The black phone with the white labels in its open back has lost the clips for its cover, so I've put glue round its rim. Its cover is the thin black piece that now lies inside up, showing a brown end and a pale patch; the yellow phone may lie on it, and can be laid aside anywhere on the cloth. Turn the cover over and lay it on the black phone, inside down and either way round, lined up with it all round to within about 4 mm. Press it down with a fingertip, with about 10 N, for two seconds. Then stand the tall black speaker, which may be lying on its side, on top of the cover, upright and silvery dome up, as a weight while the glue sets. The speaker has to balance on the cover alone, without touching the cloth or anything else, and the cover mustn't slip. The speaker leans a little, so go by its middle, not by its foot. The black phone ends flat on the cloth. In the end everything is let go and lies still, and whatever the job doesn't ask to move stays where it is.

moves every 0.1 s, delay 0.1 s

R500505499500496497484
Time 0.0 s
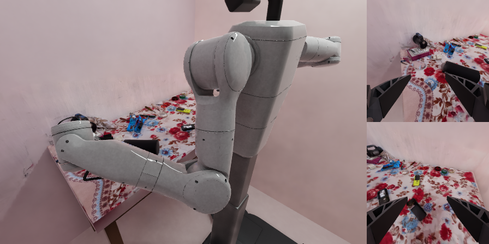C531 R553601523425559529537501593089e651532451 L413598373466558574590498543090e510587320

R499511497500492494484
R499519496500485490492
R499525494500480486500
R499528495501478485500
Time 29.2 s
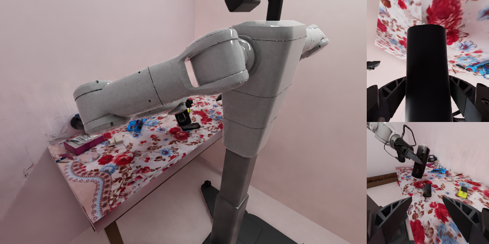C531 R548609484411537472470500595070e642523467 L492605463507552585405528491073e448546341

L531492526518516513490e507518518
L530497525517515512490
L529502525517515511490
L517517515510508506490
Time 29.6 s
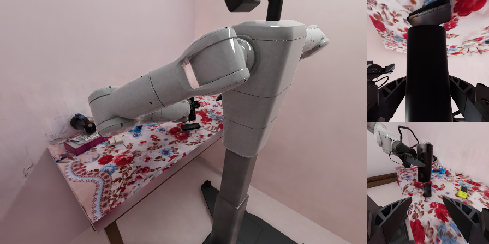C531 R548609484411537472470500595070e642523467 L504603473520530593402508519073e451552349

L507529506503502502490
L503524501
L503512501
L501502502
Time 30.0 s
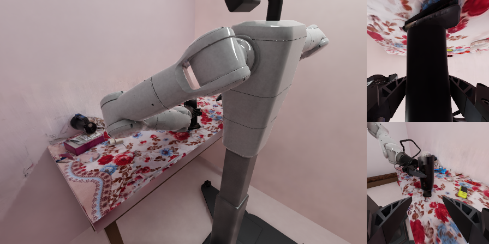C531 R548609484411537472470500595070e642523467 L507613476523527593403503523073e453557354

L501498502
L501496502
L501496502
L500496502
L500495502
L500496501
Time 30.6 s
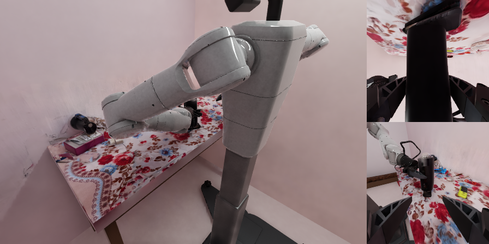C531 R548609484411537472470500595070e642523467 L507614476523527593403503523073e454558355

L500497501
hold
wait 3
L501504501501500500490
L502508501501500501490
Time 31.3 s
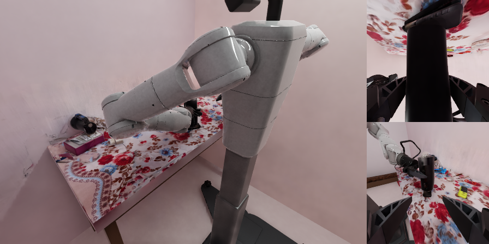C531 R548609484411537472470500595070e642523467 L507613476523525594403503524073e454558355

L503510499
L503507499
L501505500
L501505499
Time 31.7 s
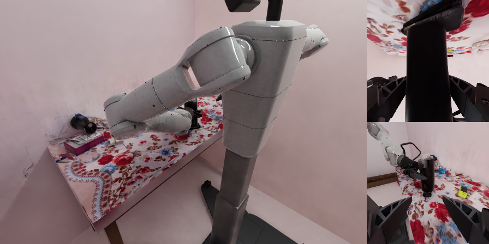C531 R548609484411537472470500595070e642523467 L507615477523525594403502524073e455559355

L501505499
L502506499
L502504499
L502503499
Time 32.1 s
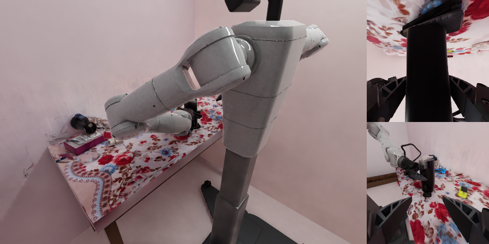C531 R548609484411537472470500595070e642523467 L507616477523525594403502523073e455560356

L502502499
L502502499
L502502499
L502502499
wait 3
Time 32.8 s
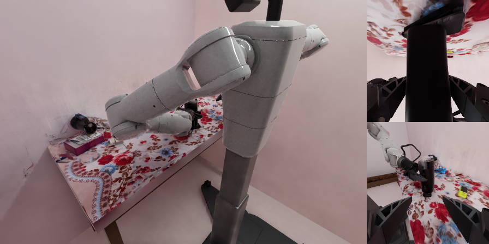C531 R548609484411537472470500595070e642523467 L507617476523525594403502524073e455560356

hold
L500502500
L500502500
L500503499
L500500500
hold
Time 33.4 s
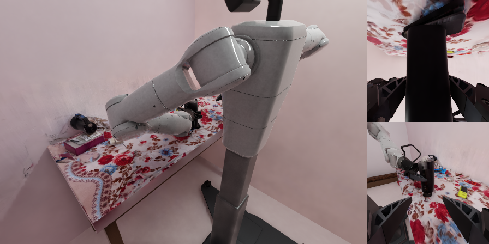C531 R548609484411537472470500595070e642523467 L508617477523525594403502524073e456560356

hold
hold
hold
L500500500500500500518
L500500500500500500518
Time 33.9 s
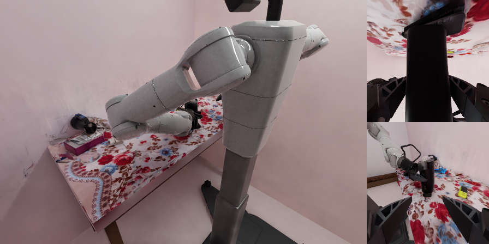C531 R548609484411537472470500595070e642523467 L508617477523525594403502524074e455560356

L499500500500500500514
hold
hold
hold
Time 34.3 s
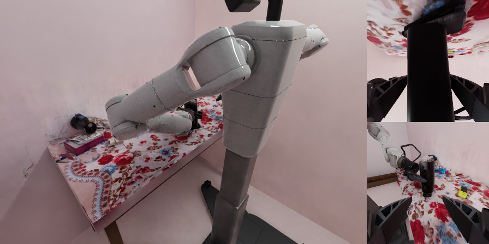C531 R548609484411537472470500595070e642523467 L508617477524525594403502524089e455560355

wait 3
L498499492
L496497485
L493493473
L490488464
L488486460
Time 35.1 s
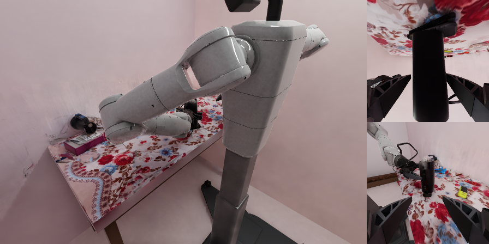C531 R548609484411537472470500595070e642523467 L506614469524525594403502524089e453557349

L487485460
L490488470
L493492479
L497495490
